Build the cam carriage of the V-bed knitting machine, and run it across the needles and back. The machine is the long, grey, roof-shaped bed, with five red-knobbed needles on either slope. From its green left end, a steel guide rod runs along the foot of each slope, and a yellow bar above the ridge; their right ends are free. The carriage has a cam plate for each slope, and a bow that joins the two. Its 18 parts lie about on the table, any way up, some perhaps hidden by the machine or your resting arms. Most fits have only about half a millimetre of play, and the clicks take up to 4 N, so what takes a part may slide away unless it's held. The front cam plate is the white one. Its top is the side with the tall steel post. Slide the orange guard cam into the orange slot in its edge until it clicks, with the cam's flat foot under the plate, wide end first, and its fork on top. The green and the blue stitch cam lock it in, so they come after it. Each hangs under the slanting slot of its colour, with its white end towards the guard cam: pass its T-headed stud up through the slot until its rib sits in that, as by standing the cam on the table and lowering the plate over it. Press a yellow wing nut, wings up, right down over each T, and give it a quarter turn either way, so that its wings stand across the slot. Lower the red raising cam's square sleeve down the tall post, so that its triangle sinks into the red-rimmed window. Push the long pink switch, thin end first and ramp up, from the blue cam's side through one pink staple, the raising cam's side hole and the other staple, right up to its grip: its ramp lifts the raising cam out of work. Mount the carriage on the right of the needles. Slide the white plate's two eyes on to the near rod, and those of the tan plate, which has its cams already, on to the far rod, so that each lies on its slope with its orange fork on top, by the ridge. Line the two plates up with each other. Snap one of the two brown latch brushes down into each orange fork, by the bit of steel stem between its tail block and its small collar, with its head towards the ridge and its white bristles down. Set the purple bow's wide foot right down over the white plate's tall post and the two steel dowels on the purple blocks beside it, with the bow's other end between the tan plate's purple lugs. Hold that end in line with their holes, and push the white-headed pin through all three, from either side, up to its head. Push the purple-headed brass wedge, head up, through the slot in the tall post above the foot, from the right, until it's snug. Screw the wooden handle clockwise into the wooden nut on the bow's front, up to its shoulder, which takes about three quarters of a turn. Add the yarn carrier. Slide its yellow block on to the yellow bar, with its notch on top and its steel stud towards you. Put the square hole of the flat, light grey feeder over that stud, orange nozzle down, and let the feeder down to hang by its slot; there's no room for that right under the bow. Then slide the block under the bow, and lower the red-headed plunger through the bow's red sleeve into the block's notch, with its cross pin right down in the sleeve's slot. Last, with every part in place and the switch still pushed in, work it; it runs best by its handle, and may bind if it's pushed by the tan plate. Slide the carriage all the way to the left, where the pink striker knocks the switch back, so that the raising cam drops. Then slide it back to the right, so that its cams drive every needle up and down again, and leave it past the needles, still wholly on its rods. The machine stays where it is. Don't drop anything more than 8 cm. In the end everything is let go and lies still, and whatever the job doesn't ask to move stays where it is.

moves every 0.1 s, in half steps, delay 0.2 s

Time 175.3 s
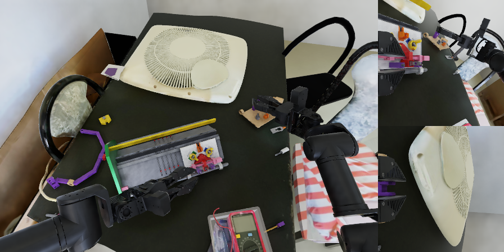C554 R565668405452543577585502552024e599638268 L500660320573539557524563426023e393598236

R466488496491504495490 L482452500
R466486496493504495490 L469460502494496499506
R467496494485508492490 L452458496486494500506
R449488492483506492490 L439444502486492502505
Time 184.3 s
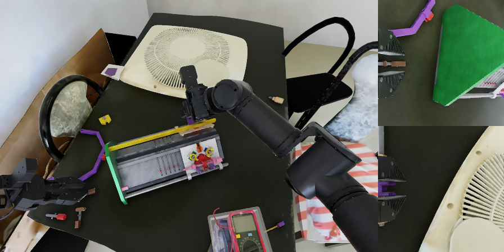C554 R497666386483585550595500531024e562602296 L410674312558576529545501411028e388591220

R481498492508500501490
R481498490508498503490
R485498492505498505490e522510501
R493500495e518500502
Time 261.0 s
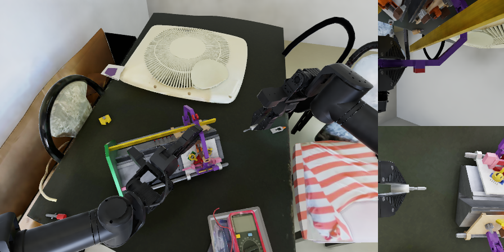C554 R556661367472596504464485592013e618600286 L506637347567500574501400499012e402610248

R442494527508502503490
R426494527508502503490
R451494518
R451496518504500502490
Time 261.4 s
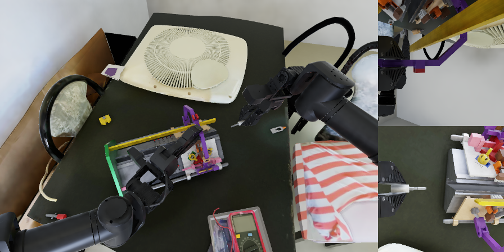C554 R545660372470595509465481592013e611601290 L506637347567500574501400499012e402610248

R442498527506502503490
R426498529508502503490
R451496518
R453500518506502503490
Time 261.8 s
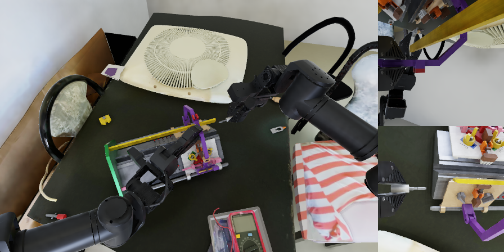C554 R534660376469594513467477591013e603602293 L506637347567500574501400499012e402610248

R444504527508502503490
R431506523508502503490
R449502518506502503490
R462506515
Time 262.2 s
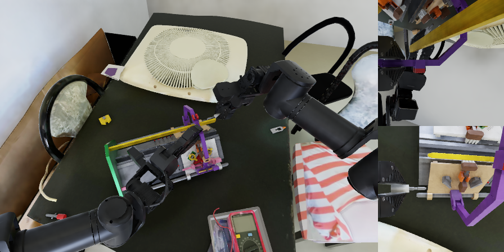C554 R523661381467593518469472591013e595603295 L506637347567500574501400499012e402610248

R468510516504500502490
R466510512506500503490
R475510509
R479510505
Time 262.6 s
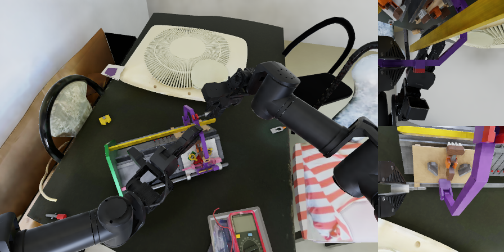C554 R515663384465591521470468590013e588603297 L506637347567500574501400499012e402610248

R483506506502500500490
R483502508
R485504506
R485504506502500500490
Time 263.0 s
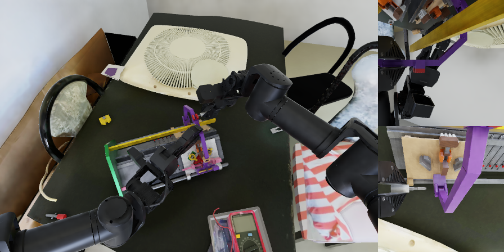C554 R513665385465591522471468590013e585604297 L506637347567500574501400499012e402610248

R485502506
R490500503
R494498501
R498496502
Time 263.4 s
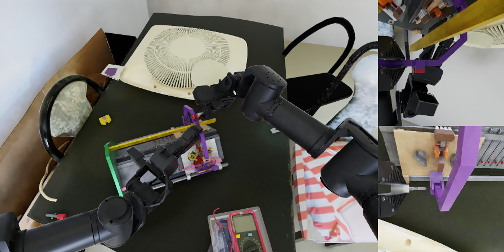C554 R510666385465591522471467590013e582604297 L506637347567500574501400499012e402610248

R498496502
R498496502
R498496502
R498496502
R498496502
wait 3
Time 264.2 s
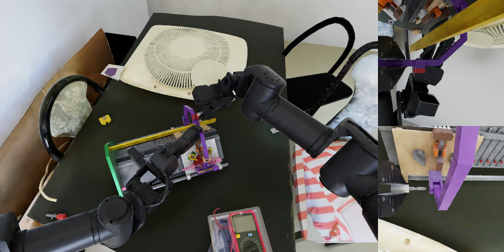C554 R509666386464590522470466589013e583604297 L506637347567500574501400499012e402610248

hold
R496502499500496512490
R492502499499492526490
R500508500498496518490
R498506500
R487500494
R485500492
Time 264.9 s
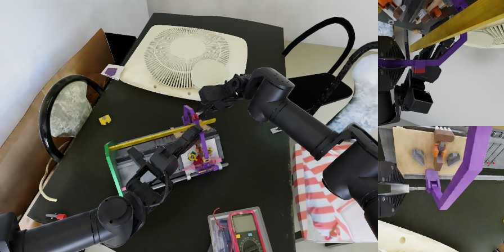C554 R508666386455587521471463588013e584605296 L506637347567500574501400499012e402610248

R485500494
R483500494
R491500495
R496500498
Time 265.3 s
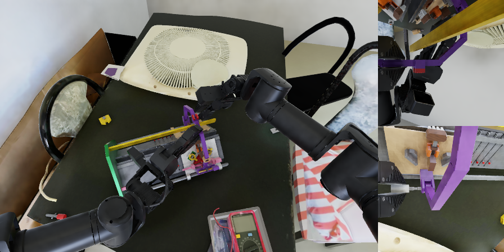C554 R506666385455587521471464588013e583606296 L506637347567500574501400499012e402610248

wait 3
R494500499
R488500497
R483500494
R483498494
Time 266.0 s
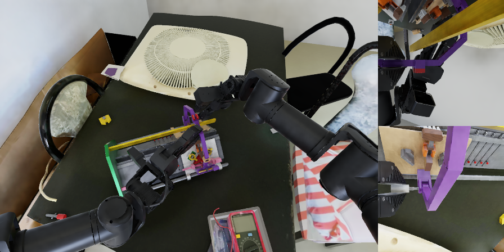C554 R505666384455587521471464589013e583606296 L506637347567500574501400499012e402610248

R483498494500498502490
R483498494
R489498495
R489498495
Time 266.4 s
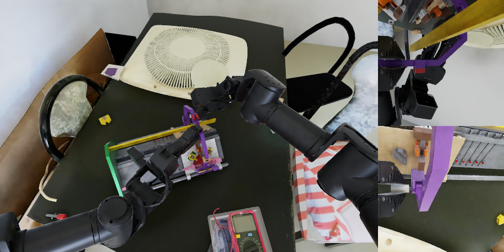C554 R502666383454586521471463588013e581606296 L506637347567500574501400499012e402610248

R485498494
R485498494
R487496494
R489496495
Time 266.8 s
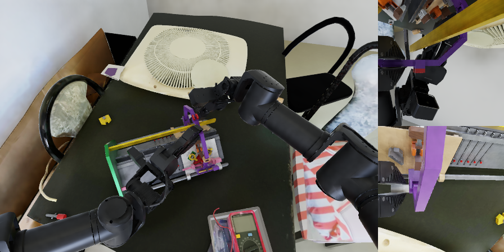C554 R501666383455587521471464589013e581606296 L506637347567500574501400499012e402610248

R489498495
R489498495
R489496495
R489496495
R489496495
R489498495
R489498495
R489496495
R489496495
R489498495
R489498495
R494498497500498502514
R500500500500500500513
R500500500500502500511
R506502503500502500505
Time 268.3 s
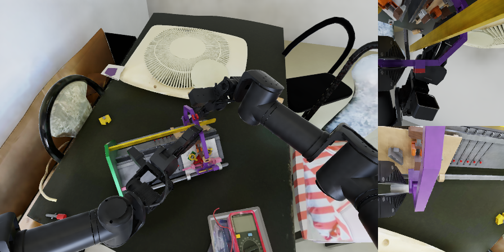C554 R500666383454586521471463589023e581606296 L506637347567500574501400499012e402610248

R506502501
R508504501
R508504503
R508502503
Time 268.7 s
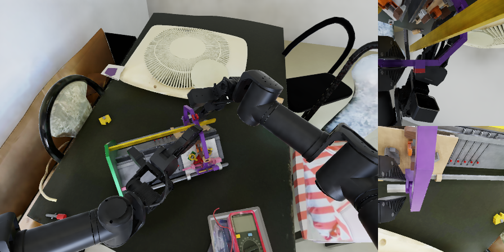C554 R500666383454586521471463588025e581606296 L506637347567500574501400499012e402610248

R508502503
R506502503
R508502503
R506502503
R506502503
R508502503
R506502503
R506502503
R506502503
R506502503
R506502503 L500500500500498500514
R506500503 L500500500500500500513
L500500500500500500511
L500498500500500498505
hold
